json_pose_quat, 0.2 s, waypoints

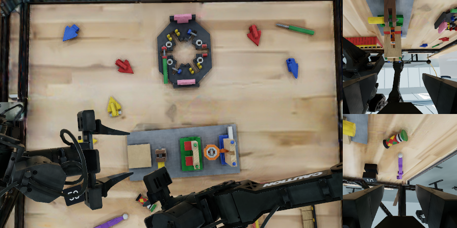R -188 64 132, -28 65 -71, -92 -40 0, 49. L -44 112 214, 9 -86 -50, 100 9 3, 76. Camera 3 -4 870, 5 3 -100, 0 -100 -3
{"right": {"position": [-0.188, 0.064, 0.132], "rotation": [0.210, -0.774, 0.507, 0.317], "gripper": 0.049}, "left": {"position": [-0.044, 0.112, 0.214], "rotation": [0.377, 0.591, 0.633, -0.329], "gripper": 0.076}}

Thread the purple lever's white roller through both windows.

{"right": {"position": [-0.194, 0.078, 0.124], "rotation": [0.209, -0.773, 0.508, 0.317]}, "left": {"position": [-0.044, 0.111, 0.214], "rotation": [0.377, 0.590, 0.633, -0.329], "gripper": 0.077}}
